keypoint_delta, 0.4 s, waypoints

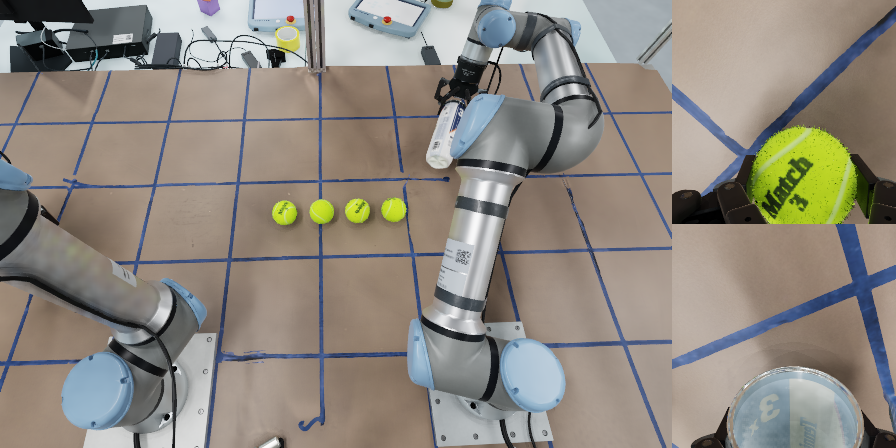R 363 839 780, -16 90 -40, 93 -1 -38, 74. L -732 841 355, 0 100 -1, 68 1 73, 64. Camera 888, 1 90 44, 100 -1 0

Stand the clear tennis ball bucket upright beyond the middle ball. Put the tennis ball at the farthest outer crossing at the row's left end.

R500483500538500486464501516 L500485500471499472526500530
